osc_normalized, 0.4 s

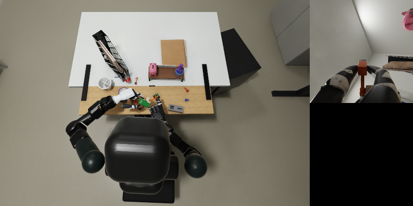R 396 -44 173, 77 28 58, 46 39 -80, 13, tips 6 57 209, 13 87 202, -3 55 138, -25 64 135, -47 75 136. L 366 55 162, -32 -91 -25, 86 -39 33, 39, tips 7 45 188, 16 137 186, 25 88 133, 47 96 126, 69 107 120. Camera 31 -35 1120, 32 0 -95, 4 -100 1

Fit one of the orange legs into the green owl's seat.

[0.000, 0.001, -0.002, -0.020, 0.001, -0.007, 0.22, 0.012, -0.062, 0.008, 0.004, 0.023, 0.006, 0.000, 0.000, 0.000, 0.000, 0.000, 0.000, 0.000, 0.000, 0.000, 0.000, 0.000, 0.000, 0.000, 0.000, 0.000, 1.00, 0.000, 0.000, 0.000, 0.000, 0.000, 0.000, 0.000, 0.000, 0.000, 0.000, 0.000, 0.000, 0.000, 0.000, 0.000]
